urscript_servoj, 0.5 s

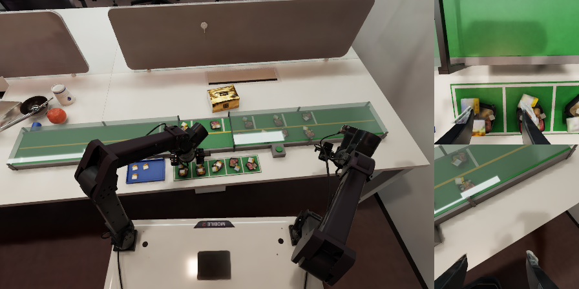R joints -35 51 48 -46 -7 -6, 225 -434 167, 57 -28 -77, -44 -90 0, 57. L joints -43 98 68 -48 -13 -43, 280 92 49, 25 1 -97, 4 -100 0, 52. Camera -166 0 866, 54 -2 -84, -3 -100 1
servoj([-0.6073, 0.8833, 0.8306, -0.8021, -0.1163, -0.1064]) # right
rq_move(89) # right
servoj([-0.7433, 1.7041, 1.1896, -0.8379, -0.2188, -0.7565]) # left
rq_move(105) # left

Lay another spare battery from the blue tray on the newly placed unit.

rq_move(87) # right
servoj([-0.5565, 1.5182, 0.9783, -0.7667, -0.2139, -0.6701]) # left
rq_move(102) # left
